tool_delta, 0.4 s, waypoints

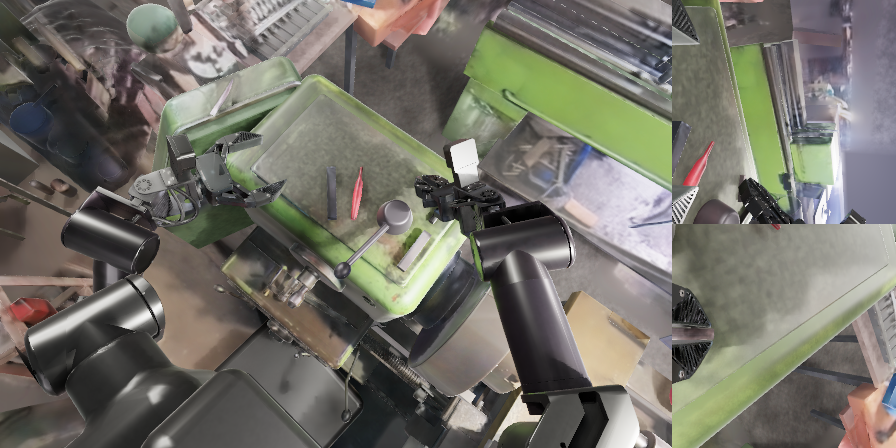R 198 765 335, -23 77 60, 93 0 37, 10. L -110 660 341, 85 28 45, 47 0 -88, 103. Camera 794, 0 96 30, 100 0 0

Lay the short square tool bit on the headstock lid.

R501500500500500500517
